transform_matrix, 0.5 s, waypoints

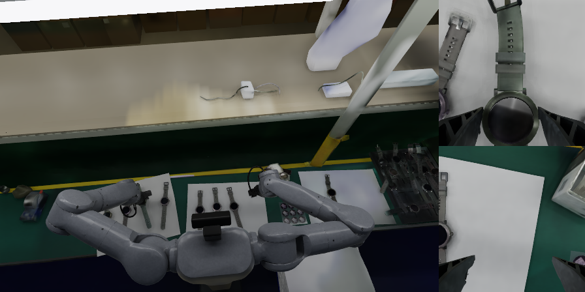R 300 -236 151, 22 -1 -98, 12 -99 3, 65. L 348 365 63, 21 6 -98, 27 -96 0, 45. Camera -142 -18 1339, 52 -3 -85, -9 -100 -2
right matrix: 0.968 0.124 0.217 0.300 0.129 -0.992 -0.006 -0.236 0.214 0.034 -0.976 0.151; gripper: 0.065
left matrix: 0.940 0.272 0.205 0.348 0.266 -0.962 0.056 0.365 0.213 0.002 -0.977 0.063; gripper: 0.045

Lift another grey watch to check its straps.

right matrix: 0.967 0.153 0.205 0.287 0.149 -0.988 0.036 -0.108 0.208 -0.004 -0.978 0.068; gripper: 0.066
left matrix: 0.943 0.264 0.204 0.345 0.258 -0.964 0.055 0.359 0.211 0.001 -0.977 0.063; gripper: 0.032
